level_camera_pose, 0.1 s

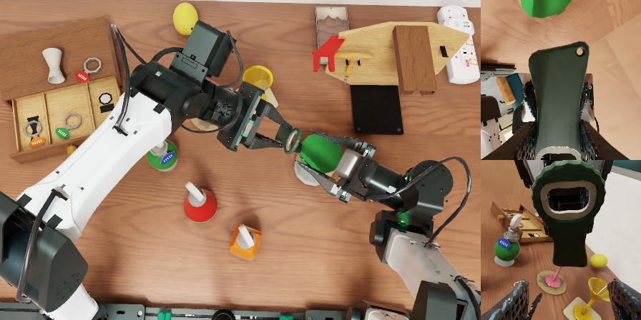R 122 657 243, -88 0 47, 42 -44 79, 55. L 70 627 257, 84 53 -16, 43 -45 79, 31. Camera 869, 0 95 32, 100 0 0
R531664311412500547542456579055 L517657314584553484543455579031

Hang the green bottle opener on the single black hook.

R530663311412500548543454578056 L517657314584553484543455579000
